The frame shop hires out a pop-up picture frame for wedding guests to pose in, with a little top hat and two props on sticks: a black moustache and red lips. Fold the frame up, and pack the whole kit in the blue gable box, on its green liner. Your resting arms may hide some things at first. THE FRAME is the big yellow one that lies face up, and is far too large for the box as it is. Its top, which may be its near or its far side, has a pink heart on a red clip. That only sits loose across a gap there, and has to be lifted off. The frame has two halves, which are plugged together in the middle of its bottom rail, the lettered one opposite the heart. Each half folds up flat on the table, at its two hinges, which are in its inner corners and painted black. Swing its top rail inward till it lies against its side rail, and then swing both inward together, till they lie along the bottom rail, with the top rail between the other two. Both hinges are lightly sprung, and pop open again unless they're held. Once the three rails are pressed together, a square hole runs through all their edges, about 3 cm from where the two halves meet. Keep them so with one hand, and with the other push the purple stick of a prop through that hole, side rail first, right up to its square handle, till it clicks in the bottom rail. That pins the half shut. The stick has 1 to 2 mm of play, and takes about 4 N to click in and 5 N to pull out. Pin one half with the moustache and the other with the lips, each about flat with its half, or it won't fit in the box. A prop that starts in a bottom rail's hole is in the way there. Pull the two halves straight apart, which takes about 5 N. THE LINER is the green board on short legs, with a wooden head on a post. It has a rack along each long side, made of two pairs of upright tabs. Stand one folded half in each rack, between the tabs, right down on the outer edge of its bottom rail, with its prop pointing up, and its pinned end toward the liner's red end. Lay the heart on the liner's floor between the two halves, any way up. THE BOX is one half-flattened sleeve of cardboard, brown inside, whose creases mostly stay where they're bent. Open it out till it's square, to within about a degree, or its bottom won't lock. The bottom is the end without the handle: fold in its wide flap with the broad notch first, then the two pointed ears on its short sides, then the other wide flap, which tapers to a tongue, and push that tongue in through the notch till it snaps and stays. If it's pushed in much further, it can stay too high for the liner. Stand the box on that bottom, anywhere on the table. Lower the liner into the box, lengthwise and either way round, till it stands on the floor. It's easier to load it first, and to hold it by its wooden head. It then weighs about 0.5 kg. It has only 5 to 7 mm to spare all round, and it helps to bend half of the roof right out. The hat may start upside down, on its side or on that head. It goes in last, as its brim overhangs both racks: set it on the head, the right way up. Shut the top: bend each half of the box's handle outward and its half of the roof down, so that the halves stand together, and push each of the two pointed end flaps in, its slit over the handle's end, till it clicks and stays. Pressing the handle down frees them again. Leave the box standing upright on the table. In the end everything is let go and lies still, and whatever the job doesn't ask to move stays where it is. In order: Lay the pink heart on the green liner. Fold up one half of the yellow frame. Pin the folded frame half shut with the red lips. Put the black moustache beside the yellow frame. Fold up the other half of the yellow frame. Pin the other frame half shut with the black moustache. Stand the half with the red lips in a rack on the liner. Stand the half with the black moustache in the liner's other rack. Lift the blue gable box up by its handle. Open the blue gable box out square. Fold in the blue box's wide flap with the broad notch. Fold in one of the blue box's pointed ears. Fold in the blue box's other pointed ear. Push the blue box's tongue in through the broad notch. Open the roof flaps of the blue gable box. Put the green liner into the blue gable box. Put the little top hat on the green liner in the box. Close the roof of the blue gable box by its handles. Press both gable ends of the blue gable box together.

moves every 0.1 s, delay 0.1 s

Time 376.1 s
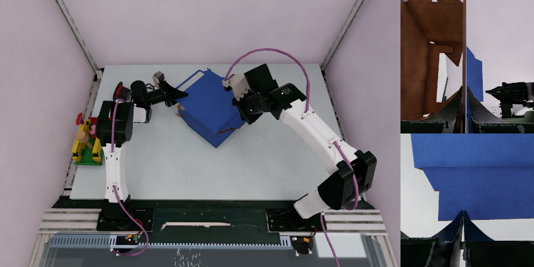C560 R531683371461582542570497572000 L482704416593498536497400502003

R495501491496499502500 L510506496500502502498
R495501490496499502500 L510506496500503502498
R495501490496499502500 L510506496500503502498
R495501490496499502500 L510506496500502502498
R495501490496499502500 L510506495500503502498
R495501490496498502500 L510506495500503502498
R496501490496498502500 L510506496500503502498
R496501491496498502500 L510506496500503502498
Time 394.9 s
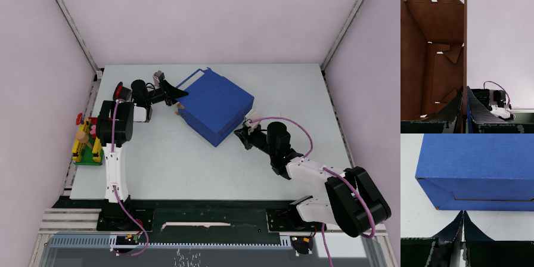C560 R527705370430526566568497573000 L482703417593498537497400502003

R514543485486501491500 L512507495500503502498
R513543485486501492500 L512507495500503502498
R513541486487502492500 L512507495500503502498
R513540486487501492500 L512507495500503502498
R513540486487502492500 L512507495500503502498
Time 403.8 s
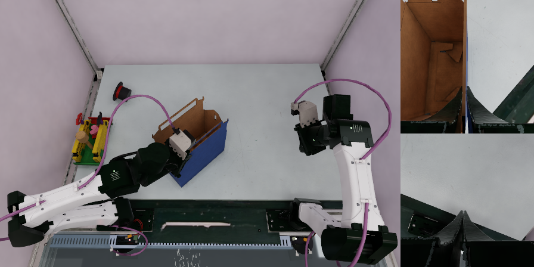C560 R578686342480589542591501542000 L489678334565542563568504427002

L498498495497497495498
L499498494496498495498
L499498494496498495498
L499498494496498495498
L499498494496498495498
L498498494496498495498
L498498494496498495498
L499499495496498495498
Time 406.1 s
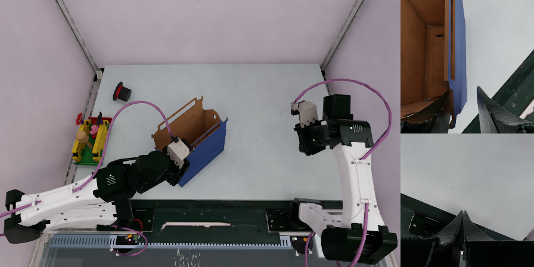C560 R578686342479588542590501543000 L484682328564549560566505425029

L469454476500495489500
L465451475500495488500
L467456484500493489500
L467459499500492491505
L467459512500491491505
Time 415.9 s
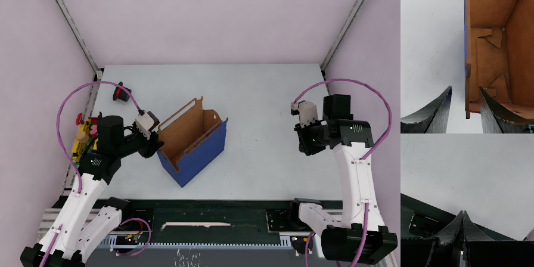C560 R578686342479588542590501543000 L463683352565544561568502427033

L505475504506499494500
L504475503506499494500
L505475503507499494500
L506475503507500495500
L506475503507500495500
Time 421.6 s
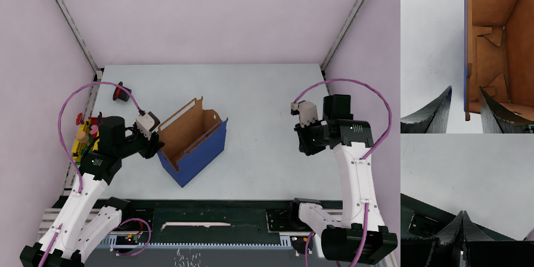C560 R578686342479588542590501543000 L463685352565546561568500427033

L501495500
L501495500
L501495500
L501495500
L501495500
L501495500
L501495500
L501495500
L501495500
L501495500
L501496500
L501497500
L501497501
L501498501
L502491502502500498500
L504478504506500495500
L505471504508500494500
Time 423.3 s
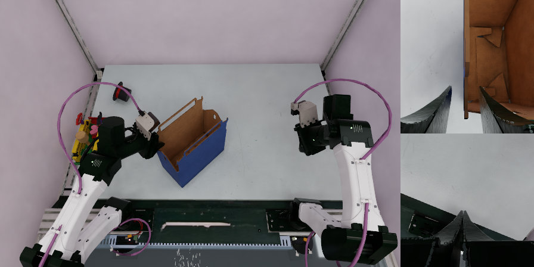C560 R578686342479588542590501543000 L463684351566544561568500427033

L505472505507500495500
L504476505506500496500
L503483504504500497500
L503489503503500498500
L503490503503500498500
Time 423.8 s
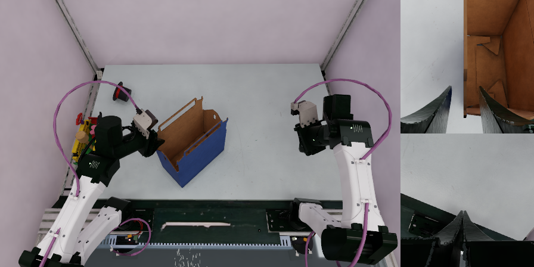C560 R578686342479588542590501543000 L464680352567540563568501427033

L502490503503500498500
L502490503
L502491503
L502491503
L502491503
L502492502
L502492502
L502492502
L502492503
L502492503
L502493502
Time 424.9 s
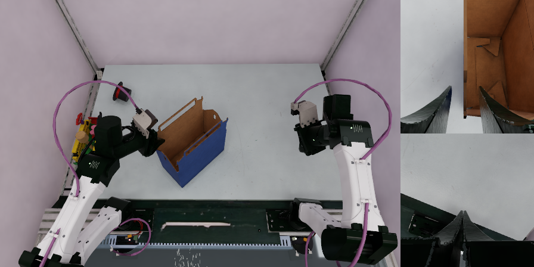C560 R578686342479588542590501543000 L464679352567539563568501427033

L501493502
L501494502
L501494502
L501494502
L501494502
L501494502
L501494502
L501494501
L501496501
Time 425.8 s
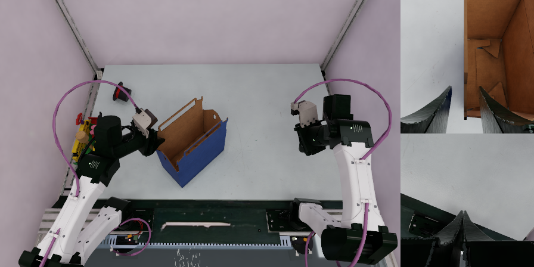C560 R578686342479588542590501543000 L464678352567538564568502427033

L501497501
hold
hold
hold
L500500500499500501466
L500500500499500501466
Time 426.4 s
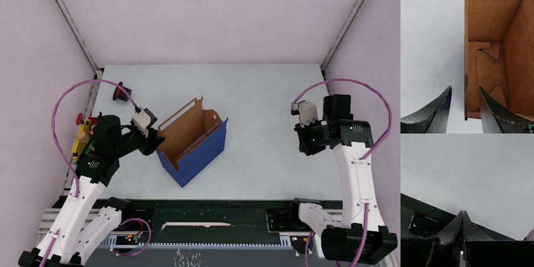C560 R578686342479588542590501543000 L464677353567537564568502427022

L500501500499500501478
L500504499
L500504499
L500504499
L500504499
L500504499
L500504499
L499504500
L499504500
L499504500
L499504499
L499504499
L499504499
L499504499
L499504499
L499504499
L499504499
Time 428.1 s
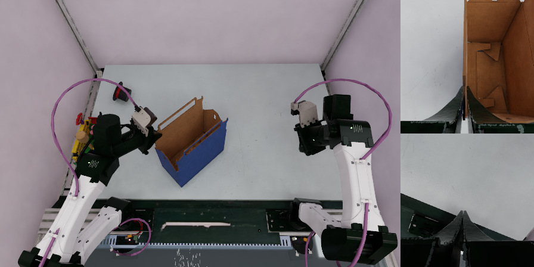C560 R578686342479588542590501543000 L464676353567536564568502427002

L499504499
L499504499
L496504502494499495498
L494505504488500490498
L494505505483501486498
L494503506481501483498
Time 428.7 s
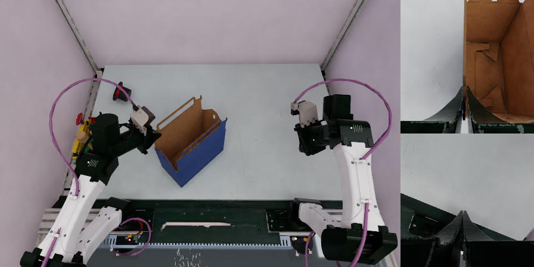C560 R578686342479588542590501543000 L462676354568536564570495429002

L497503504480503481498
L498505501479503480498
L498507500479503480498
L498508500478503480498
L497509500478503480498
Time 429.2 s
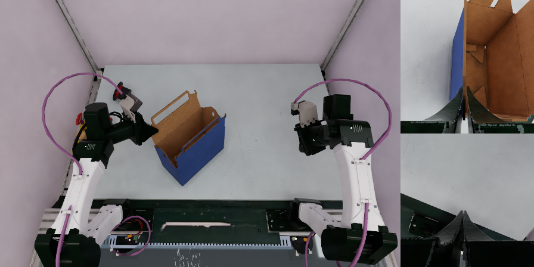C560 R578686342479588542590501543000 L460677359576534556565464433002

L496510500478503480498
L495511500478502480498
L495511500478502481498
L496511500478502481498
L497512499478502480498
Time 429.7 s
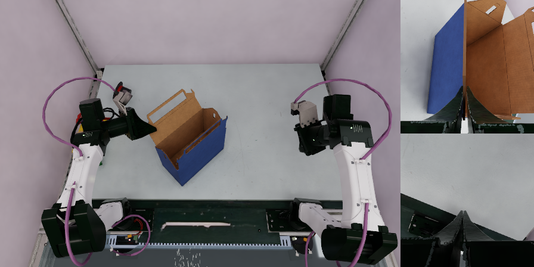C560 R578686342479588542590501543000 L457680362583528547553436444002

L497512499478502480498
L497513498478501480498
L497514497478501479498
L497515496477501479498
L497515496477501479498
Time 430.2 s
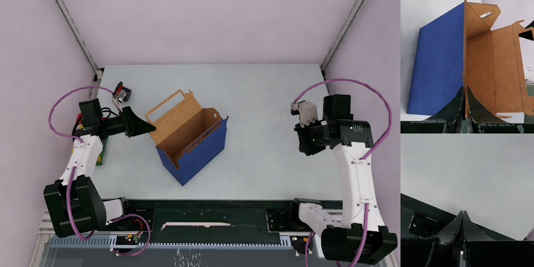C560 R578686342479588542590501543000 L455684364589519541535414463002

L497514496477502479498
L497514495478501480498
L498514494478501480498
L498513494481501482498
L499511494483501485498
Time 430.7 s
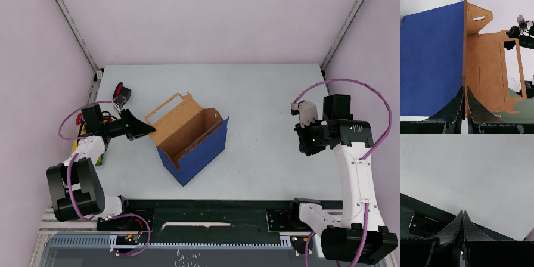C560 R578686342479588542590501543000 L455688365592508538515402485002

L498509495486501488498
L499508495488501490498
L498506495491501492498
L498504495494501494498
L498502494496501497528
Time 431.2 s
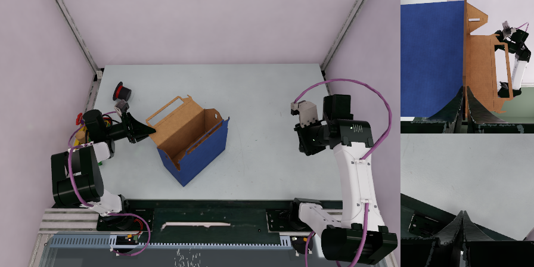C560 R578686342479588542590501543000 L455690365593503537505400495004

L498501494497501498528
L499501494498501499524
L498501494
L498501494
L498501494
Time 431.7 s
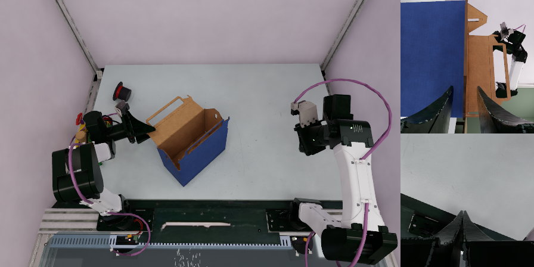C560 R578686342479588542590501543000 L455690365593503537505400497029

L498501494
L498500494
L498500494
L491500490501495499500
L485500486502490499500
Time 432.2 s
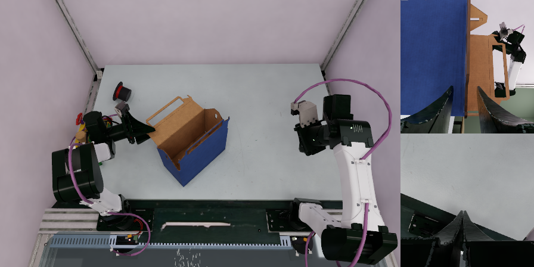C560 R578686342479588542590501543000 L454691365593503537504400498029

L481500483502487499500
L487496489503491500500
L490494492504492501500
L492495493503493501500
L490499492501492500500
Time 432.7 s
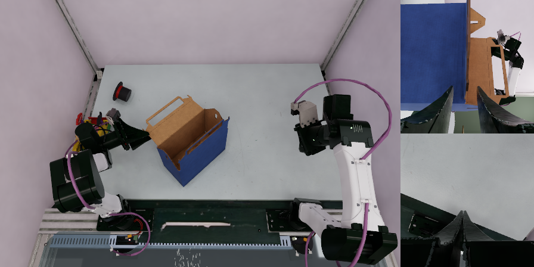C560 R578686342479588542590501543000 L448690360588502548504400497029

L491499493500492500500
L492500494500493499500
L492501493500493499500
L492501494500493499500
L494501495500494500500
